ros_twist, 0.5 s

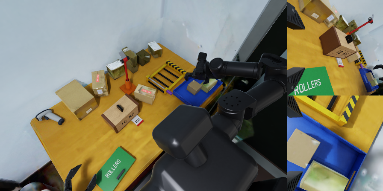R 306 -590 97, 16 -29 -94, -86 -50 1, 108. L 317 297 126, 46 -82 -36, -85 -27 -46, 83. Camera 21 188 1002, 41 -38 -83, -68 -73 0

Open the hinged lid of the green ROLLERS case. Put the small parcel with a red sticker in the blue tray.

right_twist: {linear: {x: 0.072, y: 0.122, z: 0.008}, angular: {x: 0.00, y: 0.01, z: 0.58}}
right_gripper: {position: 0.108}
left_twist: {linear: {x: -0.041, y: -0.036, z: -0.012}, angular: {x: 0.42, y: -0.19, z: -0.54}}
left_gripper: {position: 0.083}
